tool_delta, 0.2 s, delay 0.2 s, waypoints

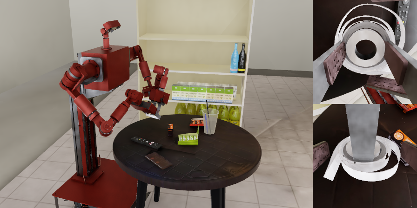R -22 749 1840, 45 69 57, 79 0 -62, 94. L -15 758 1852, -27 90 -35, -55 -44 -71, 46. Camera 871, 0 34 94, 100 0 0

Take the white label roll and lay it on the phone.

R500500511500500500500 L500500500501500500455
